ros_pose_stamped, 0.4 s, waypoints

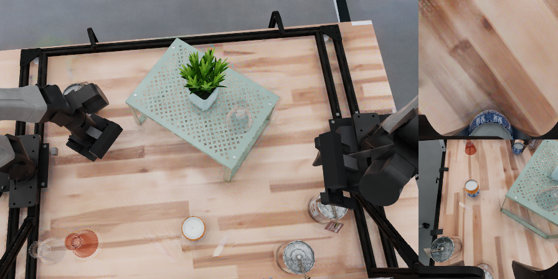R -118 -257 250, 3 65 -76, 100 -5 -1, 74. L 80 287 18, -19 -26 -95, -82 57 1, 60. Camera -267 -17 993, 32 -2 -95, -5 -100 0
right_pose: {position: {x: -0.1183, y: -0.2569, z: 0.2504}, orientation: {x: -0.681, y: -0.645, z: -0.248, w: 0.240}}
right_gripper: {position: 0.0740}
left_pose: {position: {x: 0.0799, y: 0.2868, z: 0.0179}, orientation: {x: 0.458, y: -0.874, z: 0.072, w: 0.144}}
left_gripper: {position: 0.0597}

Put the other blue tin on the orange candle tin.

right_pose: {position: {x: -0.1182, y: -0.2569, z: 0.2504}, orientation: {x: -0.681, y: -0.646, z: -0.249, w: 0.239}}
left_pose: {position: {x: 0.0611, y: 0.2689, z: 0.0787}, orientation: {x: 0.467, y: -0.870, z: 0.074, w: 0.141}}
left_gripper: {position: 0.0540}
